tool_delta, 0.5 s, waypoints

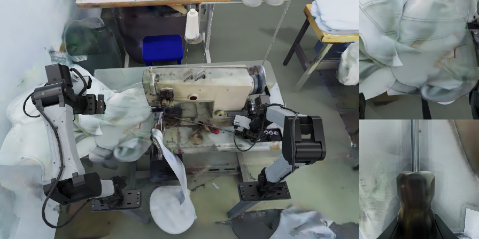R 290 947 472, -26 96 8, 28 0 96, 27. L -344 656 446, -1 89 46, 100 -1 4, 98. Camera 963, -2 86 51, 100 2 0

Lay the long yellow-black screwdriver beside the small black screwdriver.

R508498467501499501473
